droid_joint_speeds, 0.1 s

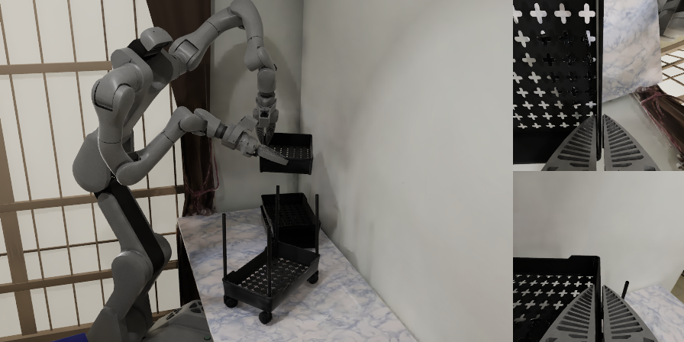R joints -63 4 -53 -139 4 -65 -43, 459 116 444, 88 23 -42, 26 -97 1, 10. L joints -95 44 152 -136 -70 73 -35, 301 360 429, -14 36 -92, -97 -26 5, 9. Camera 972 -1612 1061, -32 88 -34, 94 34 0

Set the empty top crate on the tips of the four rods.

[-0.32, -0.26, 0.20, -0.40, -0.06, 0.09, -0.09, 1.00, 0.18, -0.76, -0.30, 0.30, -0.54, -0.35, 0.17, 1.00]
